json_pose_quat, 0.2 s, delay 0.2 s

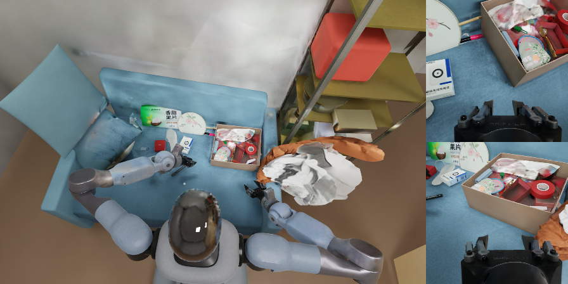R 396 -235 162, 69 37 -62, 47 -88 0, 60. L 511 98 154, 43 -39 -82, -55 -83 11, 34. Camera -105 -42 1425, 51 2 -86, 8 -100 2
{"right": {"position": [0.396, -0.235, 0.162], "rotation": [0.106, -0.873, -0.218, -0.423], "gripper": 0.060}, "left": {"position": [0.511, 0.098, 0.154], "rotation": [0.134, 0.918, -0.258, 0.271], "gripper": 0.034}}

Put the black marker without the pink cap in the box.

{"left": {"position": [0.493, 0.154, 0.134], "rotation": [0.110, 0.903, -0.318, 0.268]}}
